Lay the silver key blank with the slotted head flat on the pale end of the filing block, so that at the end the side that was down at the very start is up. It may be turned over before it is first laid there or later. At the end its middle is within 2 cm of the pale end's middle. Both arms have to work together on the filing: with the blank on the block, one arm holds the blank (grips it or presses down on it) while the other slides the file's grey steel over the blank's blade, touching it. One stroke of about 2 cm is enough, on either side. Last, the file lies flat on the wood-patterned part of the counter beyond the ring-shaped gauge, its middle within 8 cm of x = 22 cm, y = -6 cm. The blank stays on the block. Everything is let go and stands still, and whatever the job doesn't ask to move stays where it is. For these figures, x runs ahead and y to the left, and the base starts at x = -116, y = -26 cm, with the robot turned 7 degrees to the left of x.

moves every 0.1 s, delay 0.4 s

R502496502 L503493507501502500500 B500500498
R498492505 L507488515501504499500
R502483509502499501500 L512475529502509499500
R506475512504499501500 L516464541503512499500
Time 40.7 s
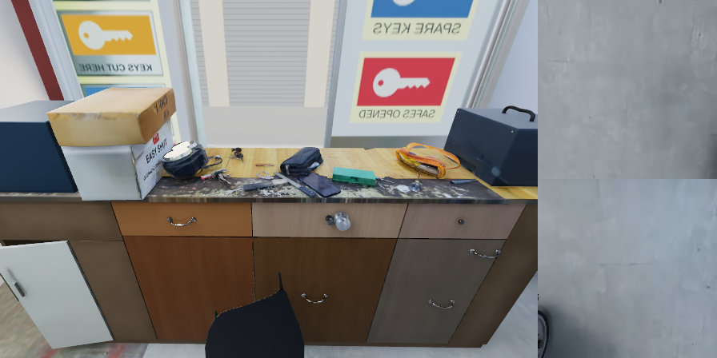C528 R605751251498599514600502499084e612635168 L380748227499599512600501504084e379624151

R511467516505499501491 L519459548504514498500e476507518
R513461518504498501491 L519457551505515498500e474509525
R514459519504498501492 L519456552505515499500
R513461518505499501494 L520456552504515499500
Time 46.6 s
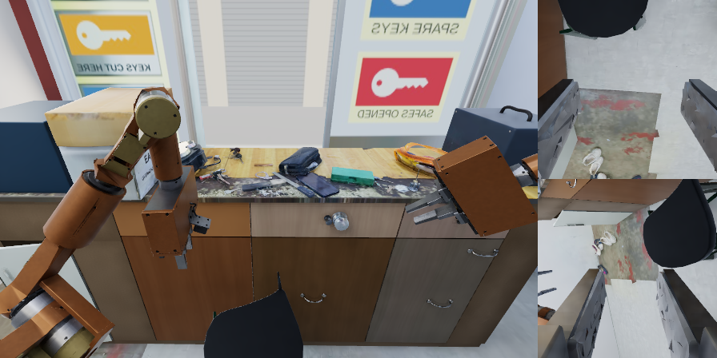C528 R562571349427564524561577480022e681536280 L459589341500600500507500400042e415580309

R443495482478499511500e463525523
R460496486484499508500e473519515
R478498492491500504500e485512508
R492500497496500501500e494505503
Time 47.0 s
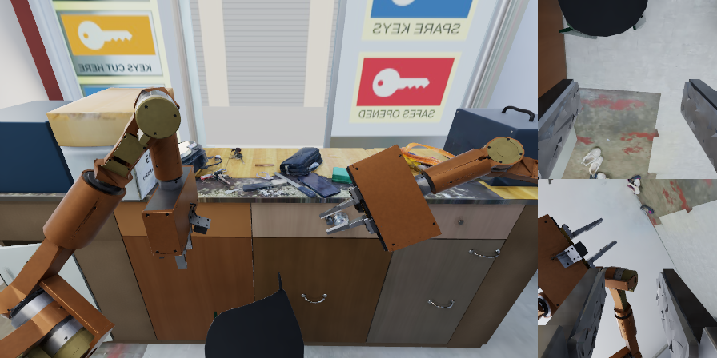C528 R521568339411545498539576448022e660545300 L459589341500600500507500400042e415580309

hold
hold
hold
hold
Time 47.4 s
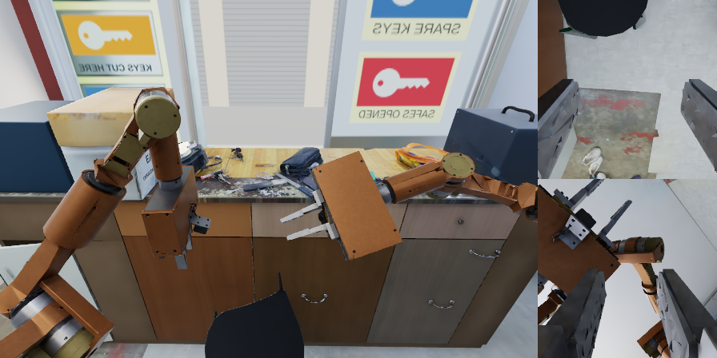C528 R506566334407535490532567433022e649553306 L459589341500600500507500400042e415580309

B503496501
B507493503
B511490505
B513487506
B514486506
B514486507
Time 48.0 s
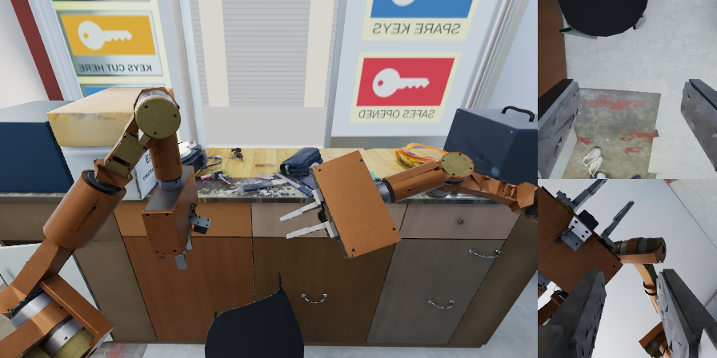C528 R506566335407534490532567433022e649553307 L459589341500600500507500400042e415580309

B514486507
B514487507
B514487507
B514487507
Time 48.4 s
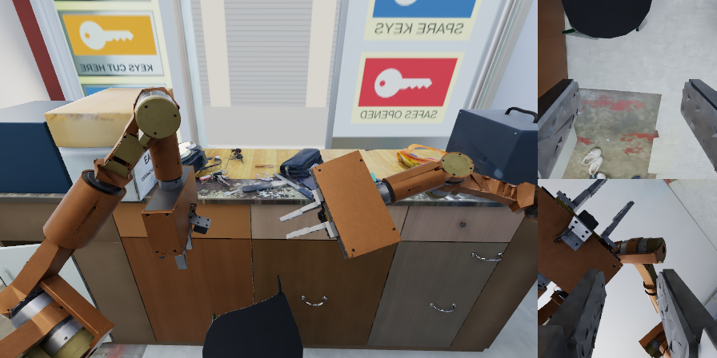C528 R506566335407534490532567433022e649553306 L459589341500600500507500400042e415580309

B514486507
B514486507
B514486507
B514486507
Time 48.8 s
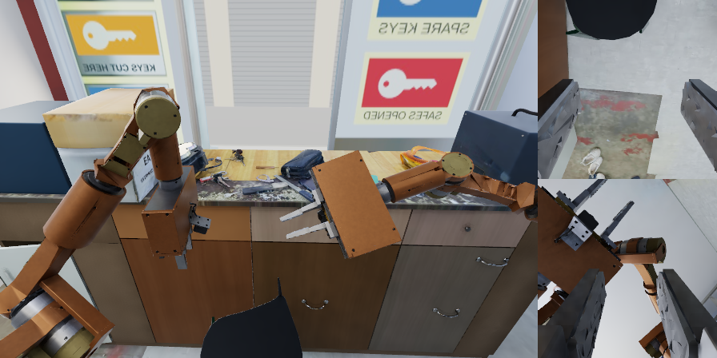C528 R506566335407534490532567433022e649553306 L459589341500600500507500400042e415580309

B514486507
B514486507
B514486507
B514487507
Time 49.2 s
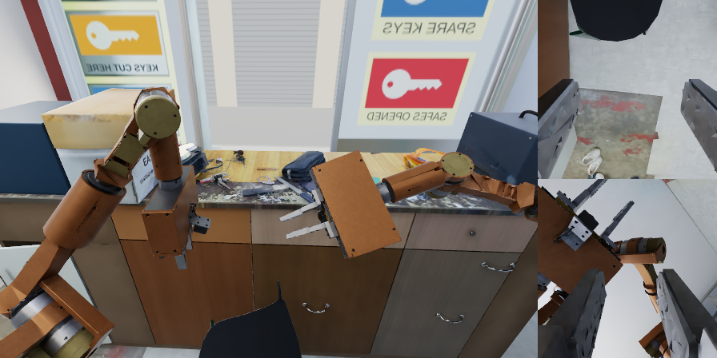C528 R506566335407534490532567433022e649553306 L459589341500600500507500400042e415580309

B514487507
B514487507
B514486507
B514486507
